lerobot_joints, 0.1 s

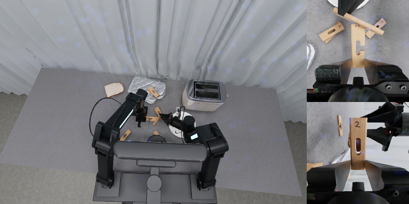R joints 15 119 34 68 -44 76, 365 -28 149, 48 85 -22, 11 19 98, 27. L joints -21 119 89 -59 13 -105, 353 74 139, -10 -21 -97, -99 11 8, 26. Camera 73 25 1054, 39 0 -92, 3 -100 1
{"right_j1.pos": 14.6, "right_j2.pos": 118.6, "right_j3.pos": 34.0, "right_j4.pos": 68.3, "right_j5.pos": -44.1, "right_j6.pos": 76.5, "right_grip.pos": 33, "left_j1.pos": -21.2, "left_j2.pos": 118.6, "left_j3.pos": 89.2, "left_j4.pos": -59.5, "left_j5.pos": 13.0, "left_j6.pos": -105.0, "left_grip.pos": 32}

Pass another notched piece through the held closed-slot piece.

{"right_j1.pos": 14.7, "right_j2.pos": 118.5, "right_j3.pos": 33.7, "right_j4.pos": 68.6, "right_j5.pos": -43.0, "right_j6.pos": 76.4, "right_grip.pos": 18, "left_j1.pos": -21.0, "left_j2.pos": 120.9, "left_j3.pos": 92.3, "left_j4.pos": -61.1, "left_j5.pos": 13.0, "left_j6.pos": -96.6, "left_grip.pos": 18}
